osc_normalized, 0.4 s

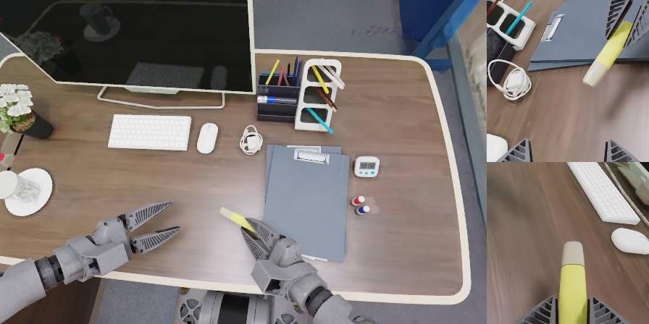R 394 -32 108, 53 64 -56, 84 -31 44, 23. L 391 162 162, 53 -56 -64, -84 -29 -45, 61. Base. Camera 348 -80 787, 31 11 -94, 12 -99 -8

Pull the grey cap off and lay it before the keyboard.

[-0.045, 0.363, 0.020, -0.016, -0.192, 0.484, 0.86, -0.153, -0.057, -0.001, 0.123, -0.187, -0.385, 0.16, 0.000, 0.000, 0.000]
